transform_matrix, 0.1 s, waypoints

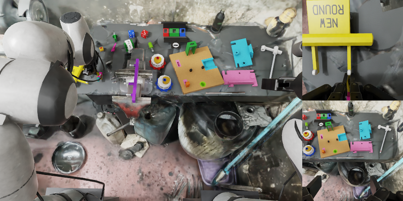R 352 -357 402, 50 -2 -87, 1 -100 2, 88. L 600 274 28, -1 1 -100, 96 -26 -1, 6. Camera 72 -2 922, 39 0 -92, 2 -100 1
right matrix: 0.868 0.006 0.496 0.352 0.016 -1.000 -0.016 -0.357 0.496 0.022 -0.868 0.402; gripper: 0.088
left matrix: 0.262 0.965 -0.006 0.600 0.965 -0.262 0.010 0.274 0.008 -0.009 -1.000 0.028; gripper: 0.006

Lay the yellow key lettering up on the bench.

left matrix: 0.270 0.963 -0.001 0.601 0.963 -0.270 0.010 0.274 0.010 -0.004 -1.000 0.017; gripper: 0.000
